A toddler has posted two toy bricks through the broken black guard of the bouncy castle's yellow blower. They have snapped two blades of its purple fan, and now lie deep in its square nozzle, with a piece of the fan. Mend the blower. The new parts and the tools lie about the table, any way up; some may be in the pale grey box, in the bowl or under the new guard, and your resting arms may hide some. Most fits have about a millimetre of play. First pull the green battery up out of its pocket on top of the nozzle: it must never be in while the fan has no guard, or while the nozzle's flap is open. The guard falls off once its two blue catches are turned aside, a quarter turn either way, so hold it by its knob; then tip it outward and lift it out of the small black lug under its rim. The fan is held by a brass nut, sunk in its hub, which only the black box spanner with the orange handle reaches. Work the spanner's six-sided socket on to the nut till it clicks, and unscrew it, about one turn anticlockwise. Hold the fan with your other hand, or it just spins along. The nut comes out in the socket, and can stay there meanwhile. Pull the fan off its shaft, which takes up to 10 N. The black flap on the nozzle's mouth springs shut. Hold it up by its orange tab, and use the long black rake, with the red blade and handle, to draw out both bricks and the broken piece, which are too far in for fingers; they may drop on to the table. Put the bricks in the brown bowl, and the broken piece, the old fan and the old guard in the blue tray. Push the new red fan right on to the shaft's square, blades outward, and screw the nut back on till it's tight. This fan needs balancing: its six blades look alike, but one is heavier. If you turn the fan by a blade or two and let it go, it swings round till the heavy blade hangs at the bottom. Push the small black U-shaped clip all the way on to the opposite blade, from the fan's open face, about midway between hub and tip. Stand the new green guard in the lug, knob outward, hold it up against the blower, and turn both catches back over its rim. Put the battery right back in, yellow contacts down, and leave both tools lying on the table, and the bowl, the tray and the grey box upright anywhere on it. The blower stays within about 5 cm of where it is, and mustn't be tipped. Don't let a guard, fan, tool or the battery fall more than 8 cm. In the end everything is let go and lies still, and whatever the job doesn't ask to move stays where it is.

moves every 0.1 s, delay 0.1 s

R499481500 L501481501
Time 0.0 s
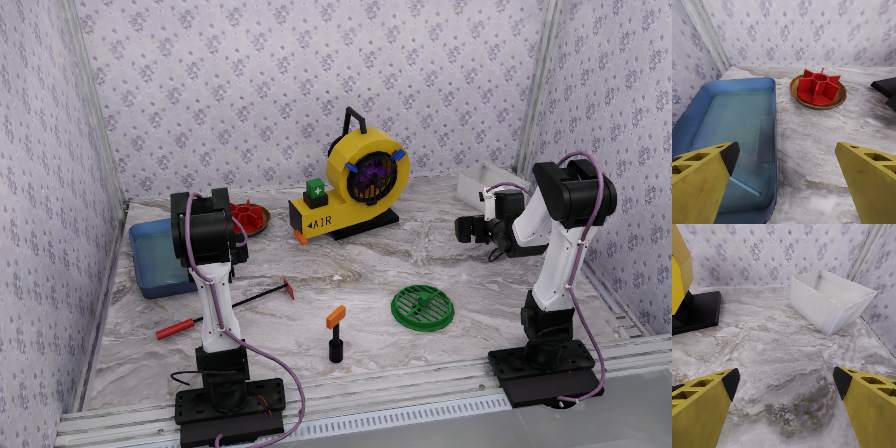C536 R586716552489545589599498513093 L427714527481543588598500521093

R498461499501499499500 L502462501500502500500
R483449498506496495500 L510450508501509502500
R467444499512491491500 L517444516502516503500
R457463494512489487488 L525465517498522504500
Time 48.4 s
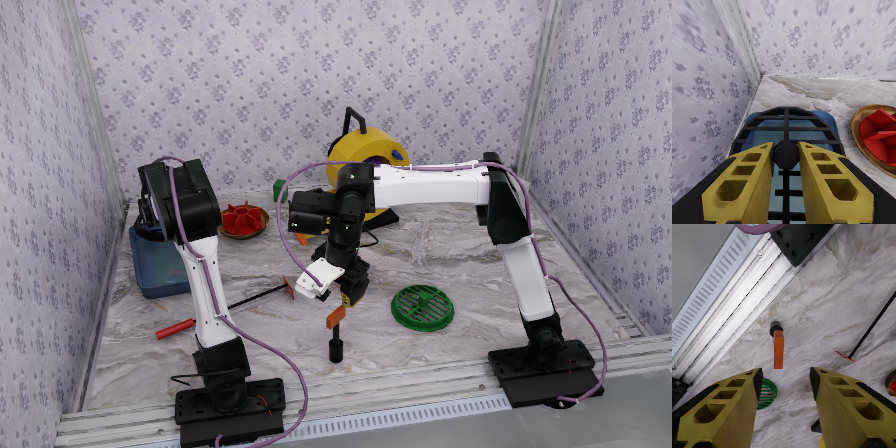C536 R497696462488599501418489557046 L393707548471557577595505531022

R502502498 L505520508499504494490
R502502498 L505520508499504494490
R502502498 L505521507499504494490
R501502498 L505518507500504495490
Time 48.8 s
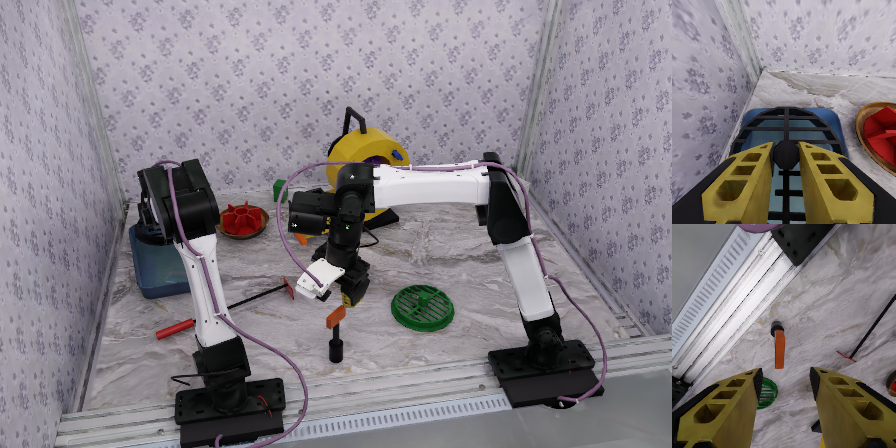C536 R497696462488599501418489557046 L393710548472558577595504532022

R501502497 L506515507500504495490
R501502497 L507513507500505495490
R501502498 L507514506499505495490
R501502498 L508515505499505495490
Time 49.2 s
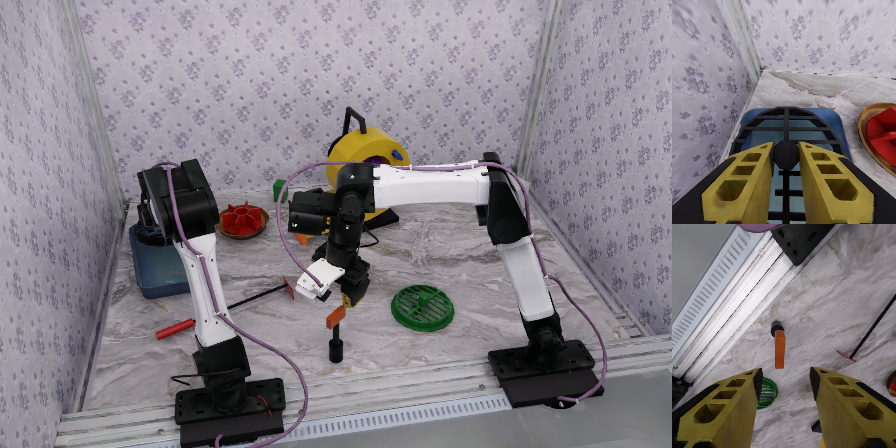C536 R497696462488599501418490557046 L392709549471557577595504532022

R501502498 L507515505499505495490
R501502498 L508515505499505495490
R501502498 L508515505499505495490
R501502498 L508516505499505495490
R501502498 L508515505499505495490
R500502498 L508516505499505495490
R500502498 L508516505498505495490
R500501499 L508517504498505494490
L508517504498505494490
L508517504498505494490
L508517504498505495490
L509517504498505495490
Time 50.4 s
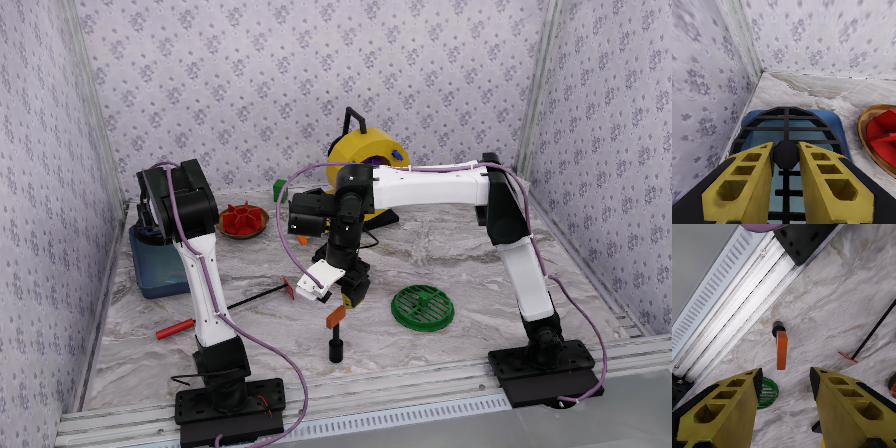C536 R497697461489599501418490556046 L393710549472557577595503532022

L507513504498504495490
L507508504499504496490
L506508504499503496490
L506508504499503496490
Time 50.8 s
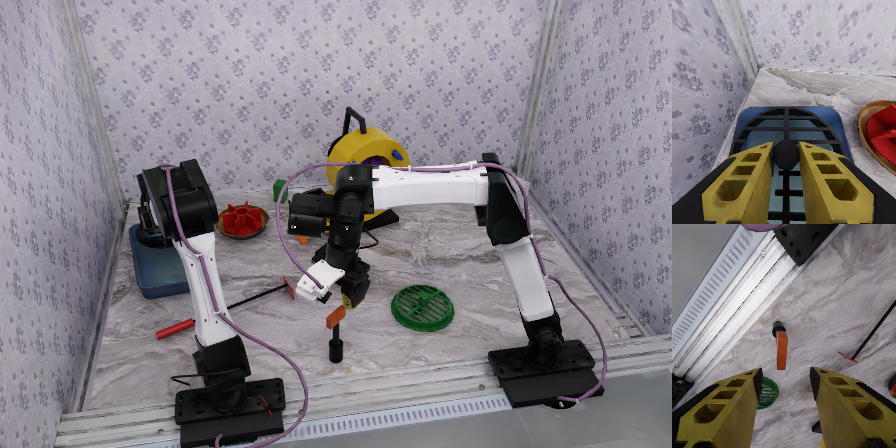C536 R497697461489599501418490556046 L393712549473558577595502531022

L506507504499503497490
L506507504499503497490
L506508504499503497490
L506508504499503497490
L506507504499503497490
R501511499499502497500 L505519504500502497490
R502521498499504494500 L505529504500502497490
R502520499499505494500 L505530503499502497490
R502522499499504494500 L506534500498501497490
R503519500499504494500 L506531500499501497490
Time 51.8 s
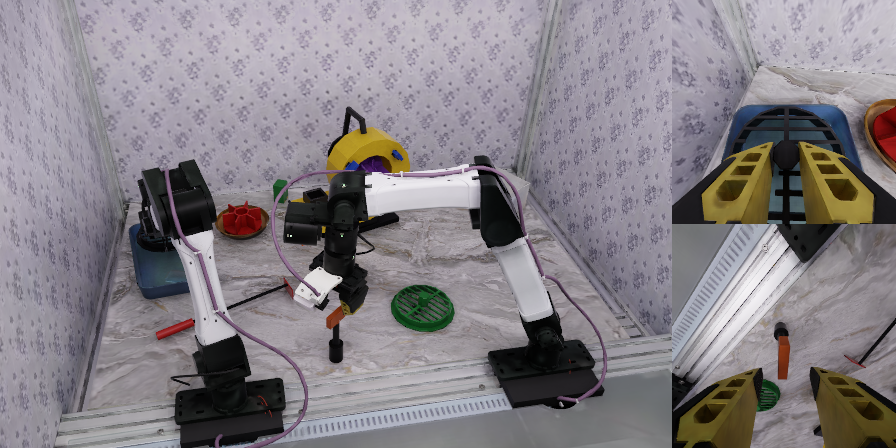C536 R497702461494600500418495557046 L392717550473558577595502532022

R503516500499504495500 L506526501
R503517500500504495500 L506525500
R503515500500504496500 L506522500
R503514500500504496500 L507520499
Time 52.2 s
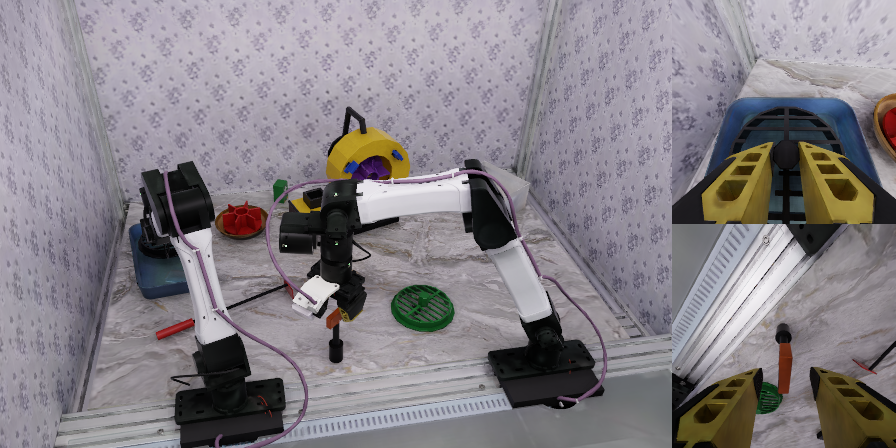C536 R497706461498600500418498557046 L392720550473557578595501532022

R503514500500503496500 L507521498498502498490
R503512500500503497500 L507523498498502497490
R503509500500503497500 L507524498498502497490
R503506501500503498500 L507526498497502497490
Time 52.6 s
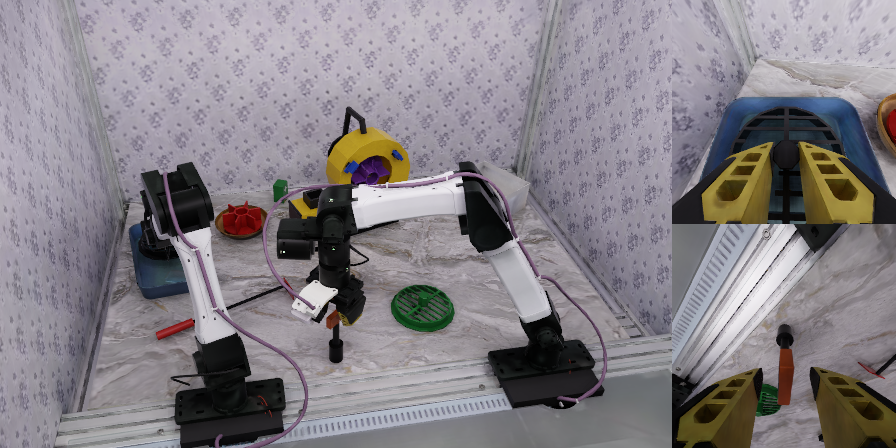C536 R497708461500600500418500557046 L392722551473556578595501532022

R503505501500503498500 L508523497497502497490
R503505501500503499500 L508520497497502497490
R503504501500503499500 L507517497498502498490
R503504501500503499500 L507516498498502498490
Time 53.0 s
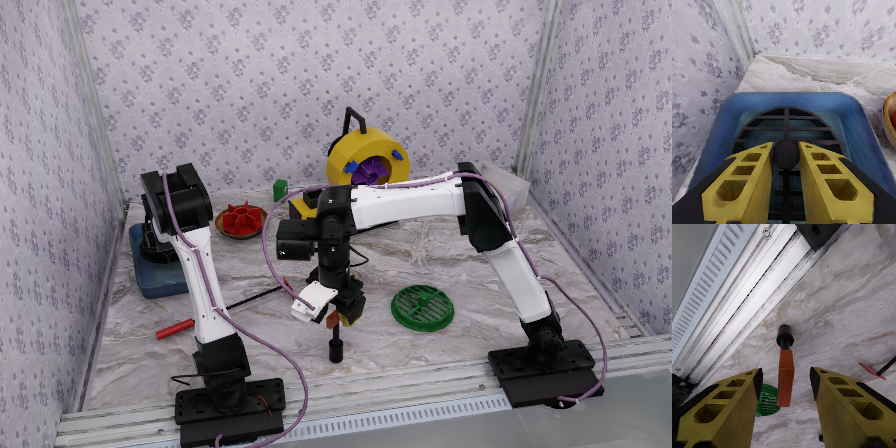C536 R497708461501600500418501557046 L392724551473556578595501532022

R503504501500503499500 L508517497498502497490
R503504501500503499500 L508517497497502497490
R503504501500503499500 L508518497497502497490
R503504501500503499500 L508518497497502497490
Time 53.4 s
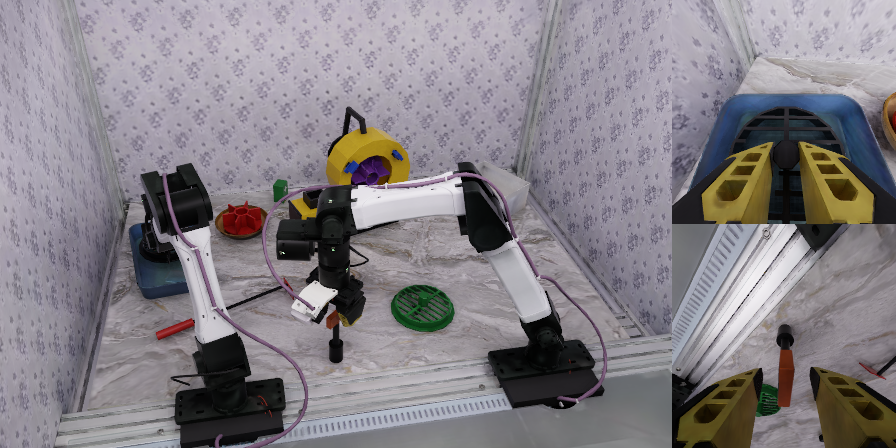C536 R497708461501600500419501558046 L392724551472555579595501532022

R502504500 L508518497497502497490
R501503501 L508518497497502497490
L508518497497502497490
R500502501 L508518497497502497490
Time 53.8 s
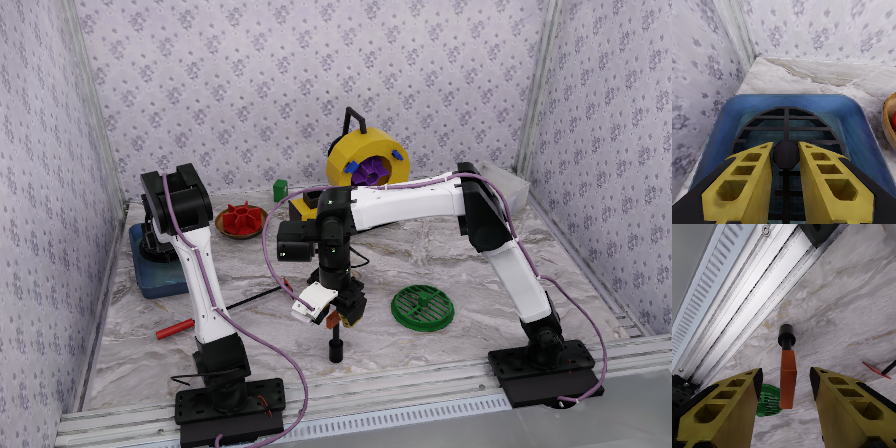C536 R498709460502600500419501559046 L392724551472555579595501532022

L508516497497502497490
L507509498498502498490
L505502500
L504502500
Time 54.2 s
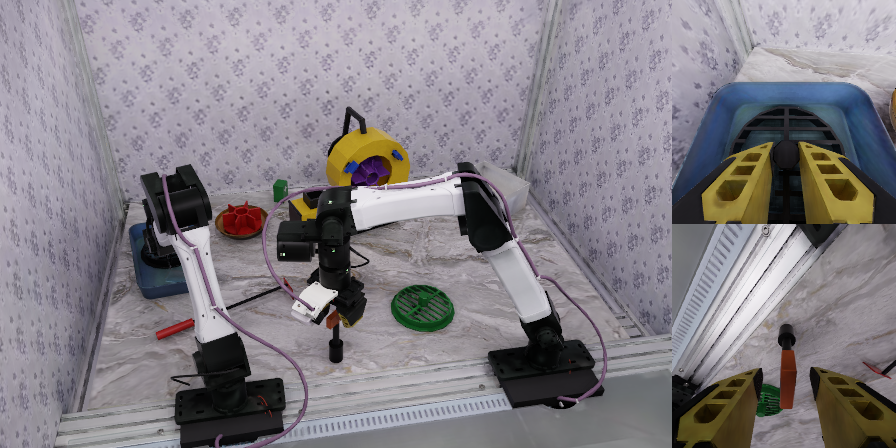C536 R498709460502600500420502559046 L392727550473558577595501532022

L504502500
L504502500
L505502500
L505502500
L504502500
L503502500
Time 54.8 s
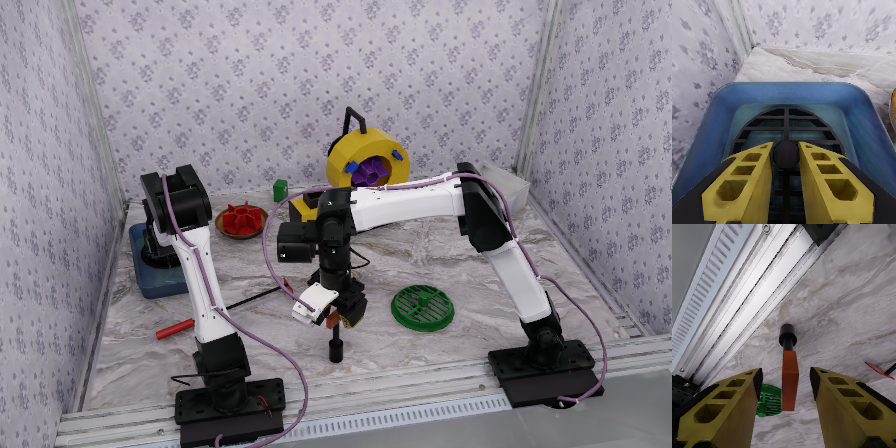C536 R498709460502600500420502560046 L393727550473558577595501532022

L503502500
L504502500
L504502500
L504502500
R501501502 L503502500
R502502503500501499500 L503502500
R502501503 L503502500
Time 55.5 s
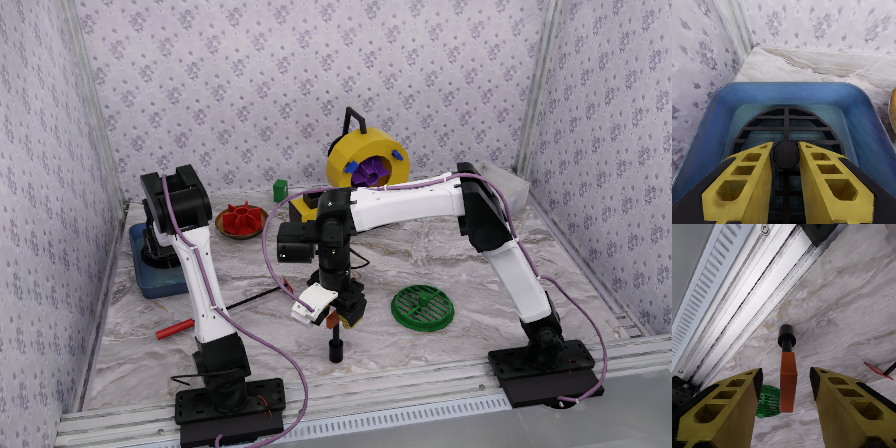C536 R498710460502600500420502560046 L393727550473558577595501532022

L503502500
L503502500
L502502499
L502502500
L502502500
L503502500
L503502500
L502502500
L502502499
L502502499
L502502500
L503502500
L502502500
L502502499
L502502499
L503502500
L503502500
L502502500
L502502499
L502502499
L503502500
L502502500
L502502499
L502502499
R501500500500500500460 L503502500499501499531
R500500500500500500460 L503502500499501499531
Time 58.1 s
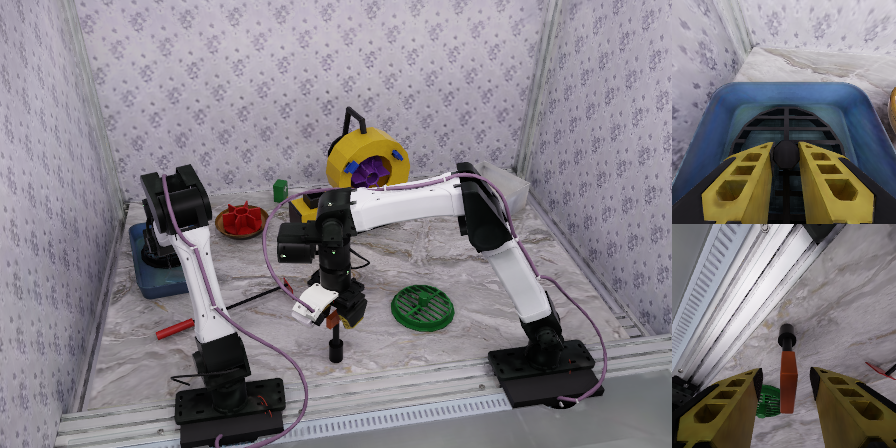C536 R498710461502600500420502560035 L393727550474558577595500532024

R500500499500500500475 L502502499499501499525
R501500500500500499488 L501502499
R501500500500500499488 L501502499
R501500500500500499488 L502502499
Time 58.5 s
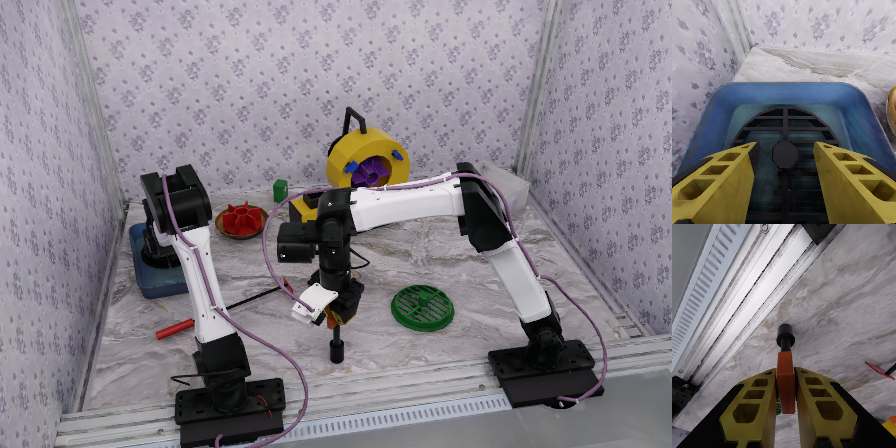C536 R498710461502600500420502560013 L393727550474557578595500531052

L502502499
R509488500501502501490 L501502499
R518476500501503502490 L501502499
R521471500501503502490 L501502499
R519469504503510506490 L501502499
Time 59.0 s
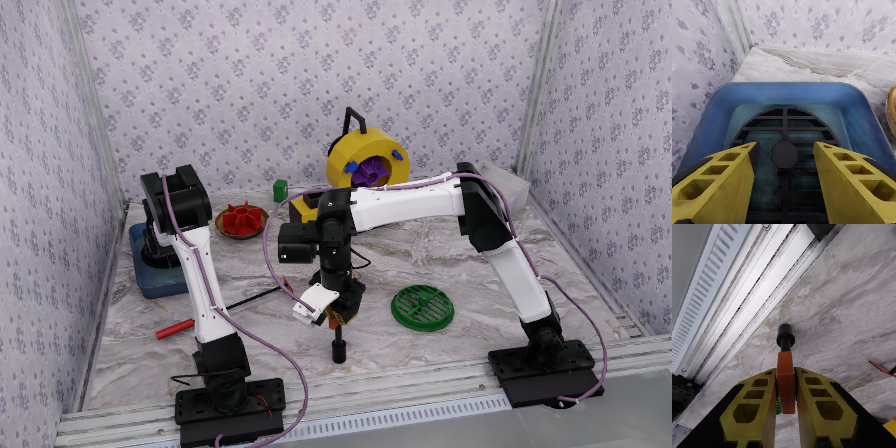C536 R500709461504600499421503561013 L393727550474557578595500531052

R513470509505516511490 L501502499
R507479513506521514490 L501502499
R497484517508523516490 L501502499
R487488519509525520490 L501502499
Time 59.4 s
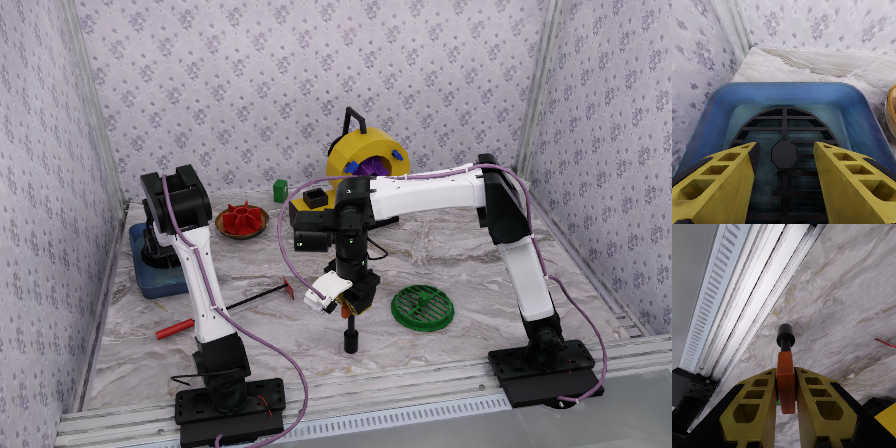C536 R506704463500600502432498573013 L393727550475557578595500531052

R481489519509525522490 L501502499
R481488519508526523490 L501502499
R479484520508526524490 L501502499
R479482521507526526490
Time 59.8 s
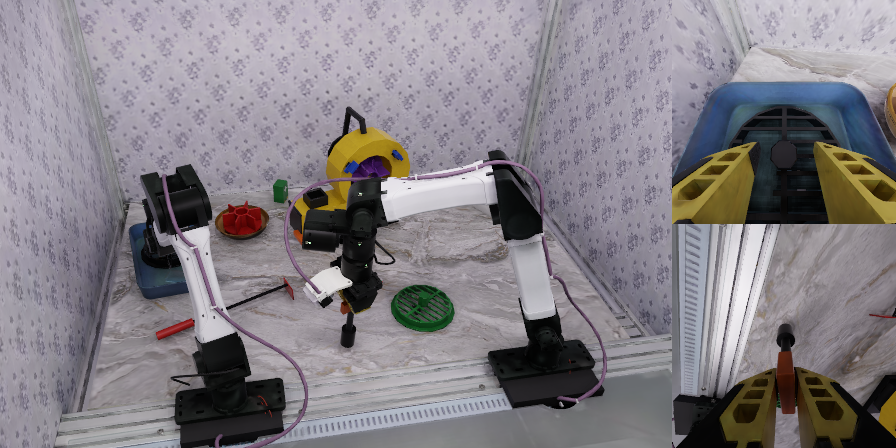C536 R505705466491599509452488587013 L393728550475558578595500531052

R479481520507526527490
R480481520506526527490
R479479520506526528490
R479478521506526528490
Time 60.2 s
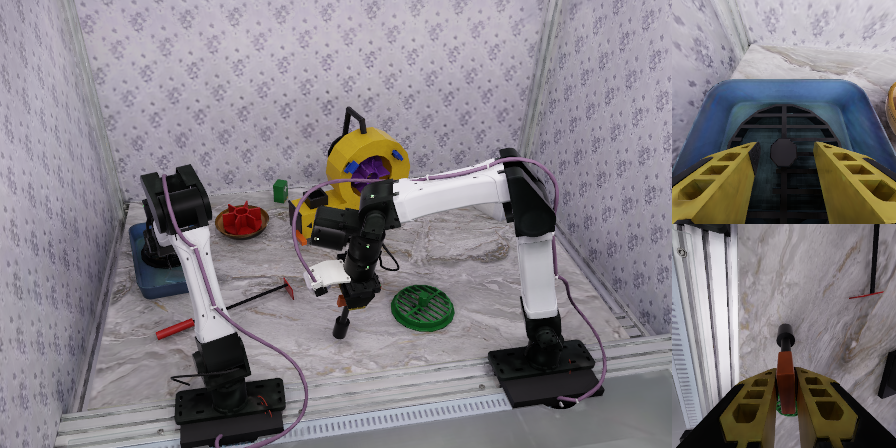C536 R504705470482597515473480594013 L393728550475558577595500531052

R479476521505526529490
R480475521505525530490
R481473521504525531490
R482472521504525531490
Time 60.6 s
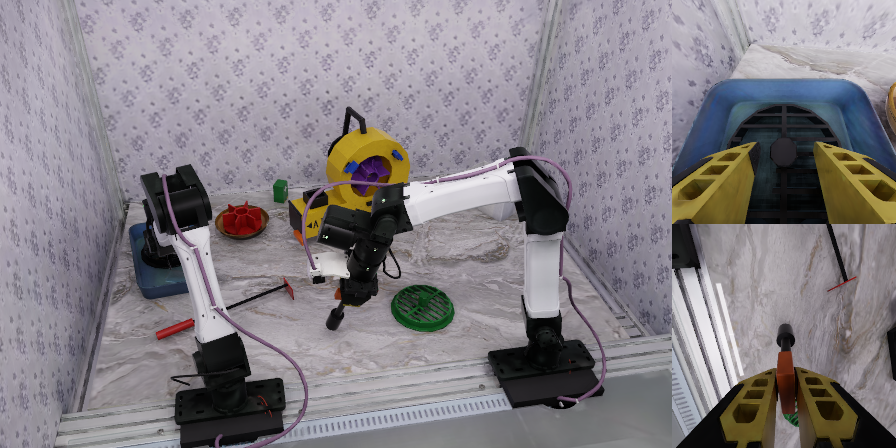C536 R503705473473594522498476597013 L393728550475559577595500531052

R481470522503526532490
R481469522503525532490
R483468522502525533490
R484467521502525533490
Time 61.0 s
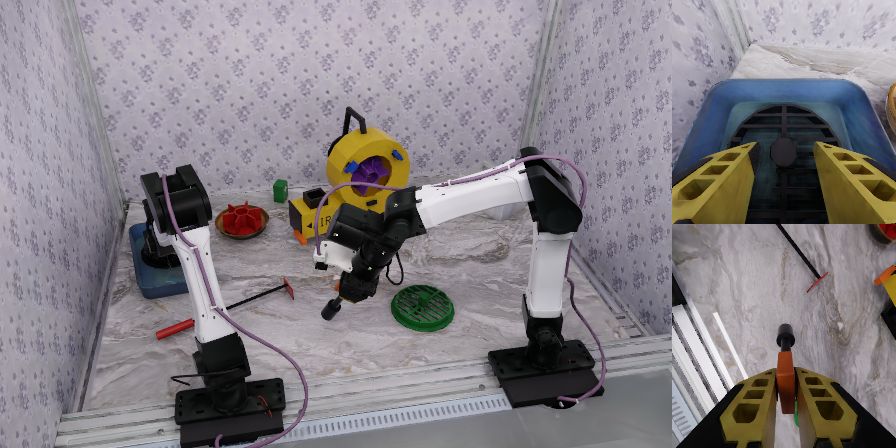C536 R502704478463588530527479594013 L393728550475559577595500531052

R486465521502525534490
R486464521502525534490
R487464521501524535490
R488463521501524536490
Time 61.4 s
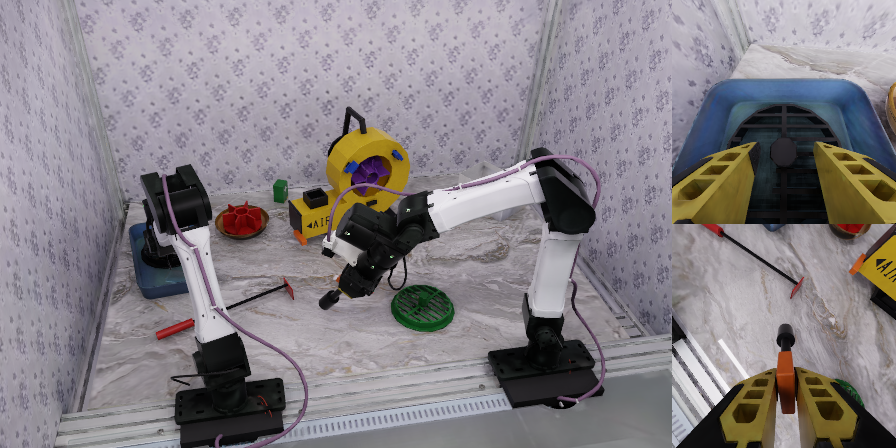C536 R503703481455581537550488586013 L393728550475559577595500531052

R490462521500524536490
R490460520501522535490 L502486493
R491459520501521535490 L504474486
R491461518501518532490 L505467482
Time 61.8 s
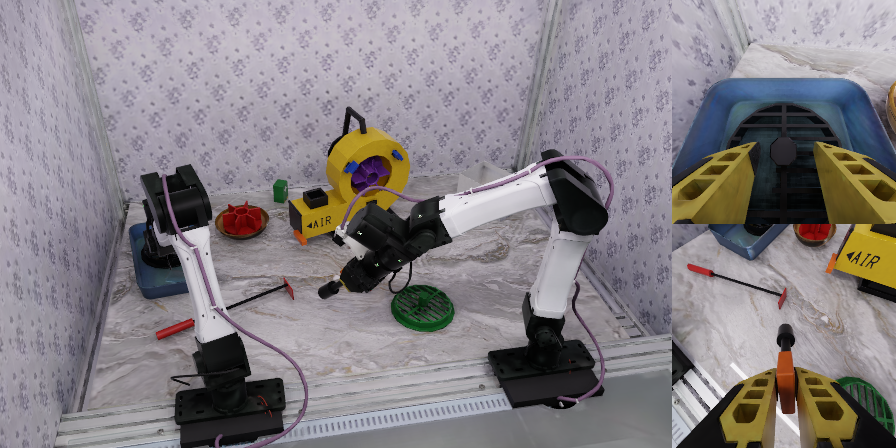C536 R504701484449574544566502575013 L394728548476560576595499531052

R493462517501517531490 L510455480502500500500
R493461517501517531490 L513452479503500499500
R494462515502516530490 L514461478
R496461515501516530490 L525471481503500493500
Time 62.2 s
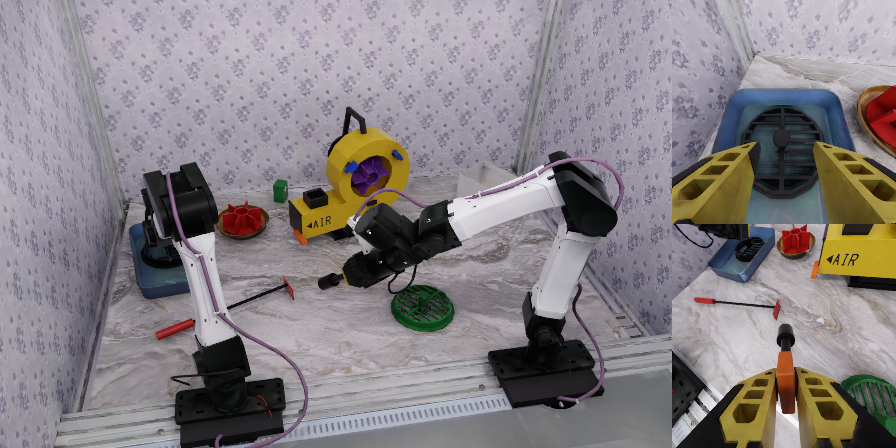C536 R505700487445568548575514565013 L397715543475557578595500531052

R497461516501516531490 L536481483504500487500
R498461515501515530490 L542486484504500484500
R498461516501516531490 L549485488506501482494
R499460515501516531490 L549483491508500481494
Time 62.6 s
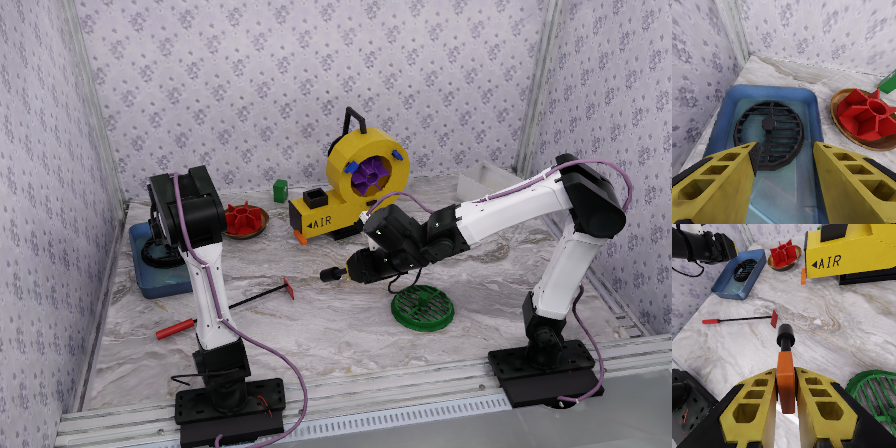C536 R506699488443563552579525556013 L405711539480558579594490532051

R500461515501515531490 L546483491508499482500
R501460515501515531490 L546483491508499481495
R502460515500515532490 L546482492509499481495
R502460514500515532490 L544481493510499481500
